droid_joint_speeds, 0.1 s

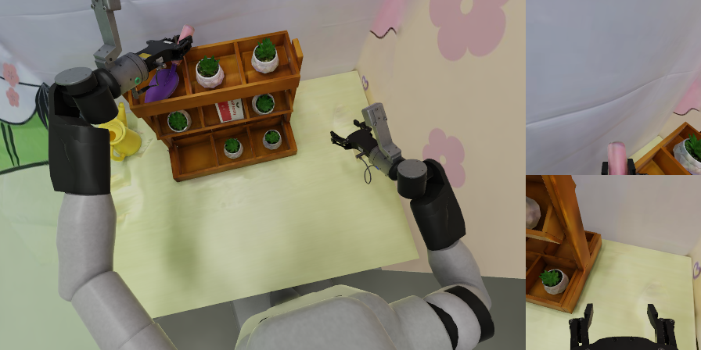R joints -14 36 15 -126 44 57 -4, 458 -303 186, 81 13 -58, 16 -99 0, 70. L joints -80 26 53 -58 -71 50 -19, 697 63 419, 59 -69 -42, -65 -71 26, 26. Camera 182 39 993, 26 -9 -96, -31 -95 0

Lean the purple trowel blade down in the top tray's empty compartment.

[0.00, 0.00, 0.00, 0.00, 0.00, 0.00, 0.00, 0.00, 0.00, 0.00, 0.00, 0.00, 0.00, 0.00, 0.00, 0.34]
